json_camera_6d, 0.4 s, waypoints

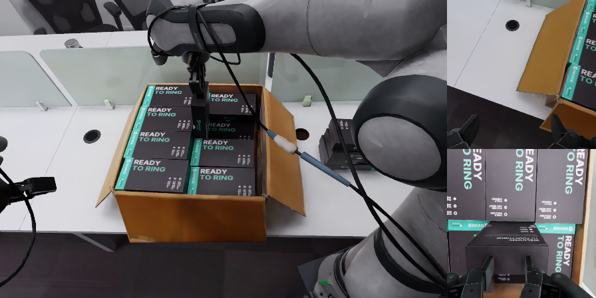R -66 -173 750, 4 54 84, 7 -84 53, 43. L -409 95 548, -8 12 99, 96 -27 11, 89. Camera 859, -6 -55 -83
{"right": {"position": [-0.066, -0.173, 0.750], "rotation": [-0.997, -0.042, 0.069, 0.072, -0.843, 0.533], "gripper": 0.043}, "left": {"position": [-0.409, 0.095, 0.548], "rotation": [-0.283, -0.954, 0.096, 0.956, -0.272, 0.113], "gripper": 0.089}}

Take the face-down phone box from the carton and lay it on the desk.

{"right": {"position": [-0.086, -0.182, 0.743], "rotation": [-0.994, -0.040, 0.102, 0.090, -0.831, 0.549], "gripper": 0.062}, "left": {"position": [-0.409, 0.095, 0.548], "rotation": [-0.283, -0.954, 0.096, 0.956, -0.272, 0.113], "gripper": 0.089}}
